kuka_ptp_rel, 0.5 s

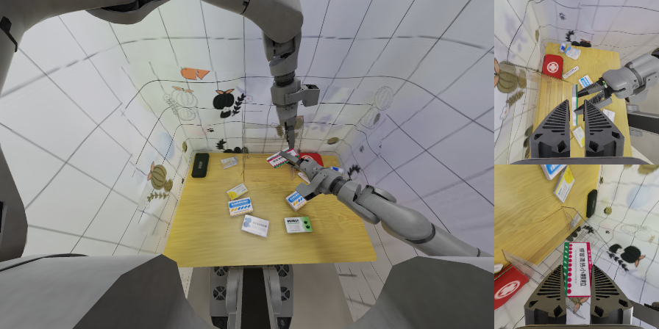R joints -99 -60 6 -137 -77 -2 12, 458 -150 255, 80 45 -39, 4 61 79, 69. L joints -67 0 119 -75 -88 48 -41, 474 -150 342, -6 -28 -96, -100 -3 7, 36. Base. Head 0 53. Camera 53 25 745, 60 1 -80, 1 -100 0

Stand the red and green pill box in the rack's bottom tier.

R: GRIP(66.0)
L: PTP_REL {A1 2.26, A2 -1.17, A3 -0.07, A4 1.33, A5 0.21, A6 0.12, A7 1.57}
L: GRIP(36.3)
